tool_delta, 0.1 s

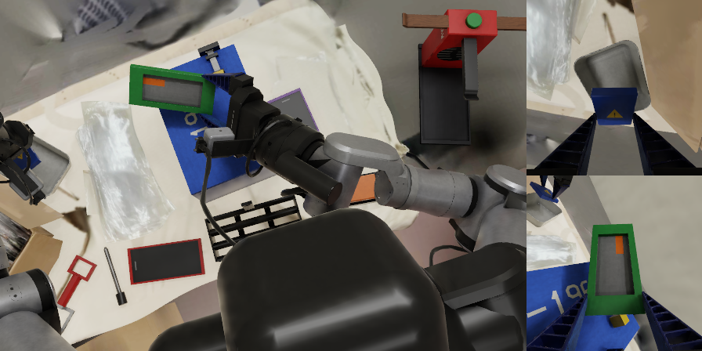R -100 890 286, -77 37 51, 16 -67 73, 70. L -474 1025 216, -5 100 7, -76 1 -65, 48. Camera 1110, 0 99 17, 100 0 0

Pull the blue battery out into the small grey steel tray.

R500500500500500500459 L500500512500499500456
